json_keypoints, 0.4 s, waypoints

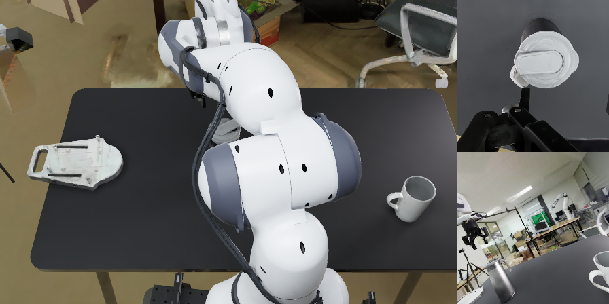R 512 172 351, 2 0 -100, -43 90 -1, 72. Camera -335 52 1251, 61 7 -79, 11 -99 0
{"arm": {"points": [508.7, 171.8, 470.6, 531.3, 130.2, 351.1, 491.9, 213.6, 350.2]}}

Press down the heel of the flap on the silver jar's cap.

{"arm": {"points": [509.7, 171.9, 470.6, 533.5, 123.0, 350.8, 487.5, 220.5, 350.4]}}
